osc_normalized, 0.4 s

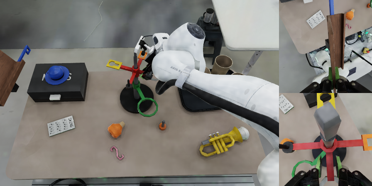R 573 -30 244, 19 47 -86, 93 -38 0, 34. L 435 502 471, -30 -39 -87, -9 -90 44, 6. Camera -1 -8 982, 54 0 -84, -2 -100 -1

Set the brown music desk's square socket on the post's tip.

[-0.069, -0.094, 0.276, -0.024, -0.036, -0.074, 0.22, 0.019, -0.252, -0.171, -0.014, 0.010, -0.243, 1.00]
